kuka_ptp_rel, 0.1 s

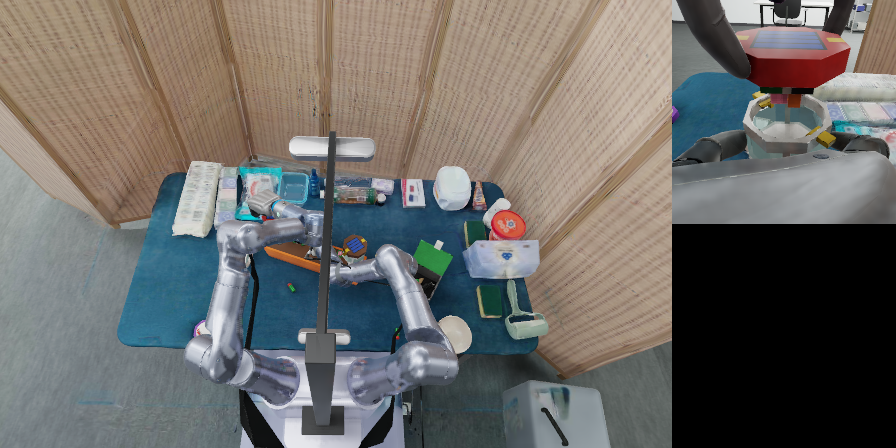R joints 94 -104 16 -67 -8 51 9, 499 154 178, -1 97 -26, 100 2 3, 69, tips -15 87 132, -22 147 134, -28 82 85, -45 82 78, -63 85 72. L joints -111 -73 -7 -71 -79 83 64, 498 172 252, 19 -18 -96, 69 72 0, 73, tips -2 79 136, 12 145 149, 16 84 79, 34 89 74, 51 88 66. Camera -188 -7 1331, 52 -1 -85, 2 -100 3

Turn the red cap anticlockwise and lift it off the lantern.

R: GRIP(30.4)
L: GRIP(27.1)
